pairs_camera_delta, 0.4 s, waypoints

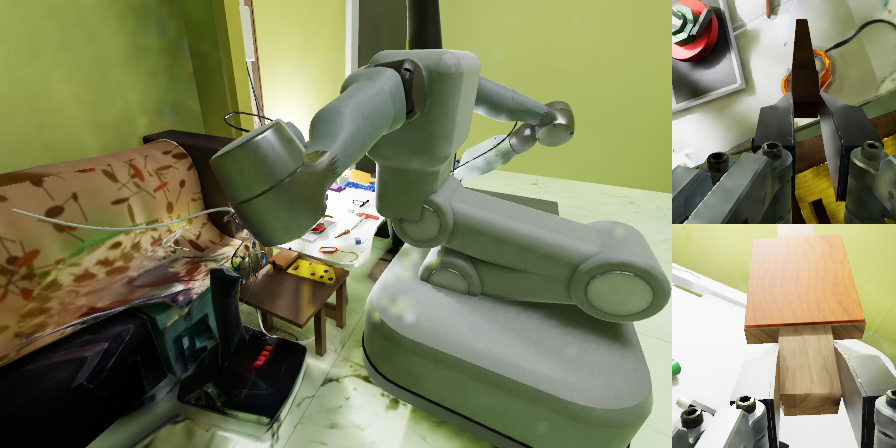R 154 -177 1316, -91 4 40, 24 -76 60, 26. L -45 -29 925, 23 47 85, 67 56 -49, 13. Camera 567, -1 -89 -46

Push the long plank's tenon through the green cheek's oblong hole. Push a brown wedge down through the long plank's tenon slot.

R: position x=-59 y=-21 z=-47 rotation rx=+20.3 ry=-15.4 rz=-2.5 grip=-26 | L: position x=-37 y=-76 z=-2 rotation rx=-4.5 ry=+6.1 rz=+25.0 grip=-13
